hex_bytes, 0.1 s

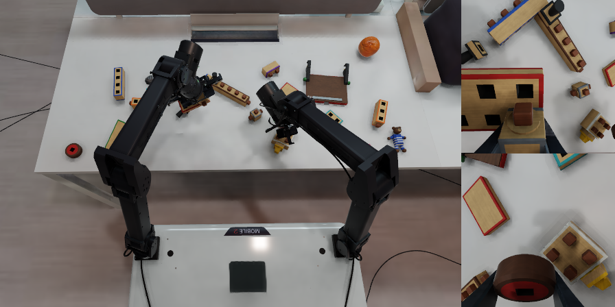R 178 803 437, 20 89 41, 25 36 -90, 51. L -84 734 471, 19 93 31, 91 -29 29, 31. Camera 907, 1 93 36, 100 -1 0

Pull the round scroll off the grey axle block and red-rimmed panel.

8437E38597A97A08BBE34800800800800800800FFF
